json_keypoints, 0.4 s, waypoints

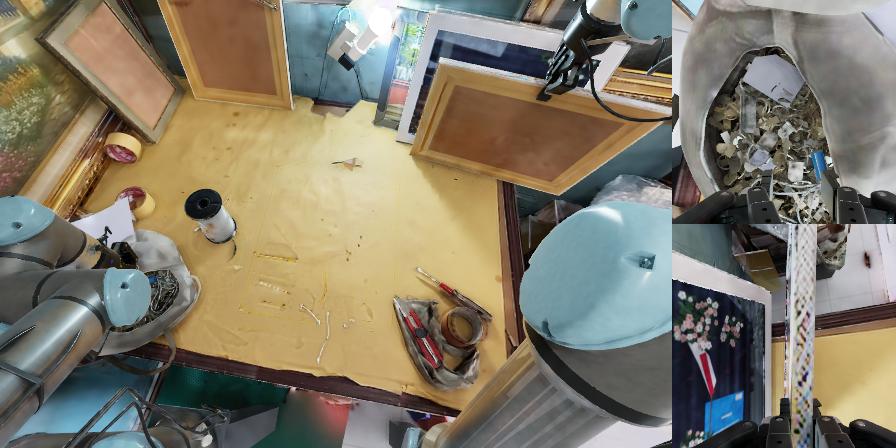R 740 -369 331, 12 -3 -99, -97 21 -12, 16. L 305 474 90, 0 0 -100, 99 17 0, 44. Camera 153 6 776, 46 5 -89, 11 -99 0
{"right": {"points": [726.3, -365.7, 449.8, 757.9, -372.9, 332.8, 722.7, -365.2, 328.5]}, "left": {"points": [305.5, 474.7, 209.9, 336.5, 479.9, 89.7, 273.5, 469.0, 90.0]}}

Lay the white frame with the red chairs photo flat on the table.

{"right": {"points": [726.2, -366.3, 450.9, 749.7, -371.7, 332.9, 730.3, -367.5, 330.6]}, "left": {"points": [304.2, 476.2, 208.0, 335.3, 482.0, 87.9, 272.0, 470.9, 88.1]}}
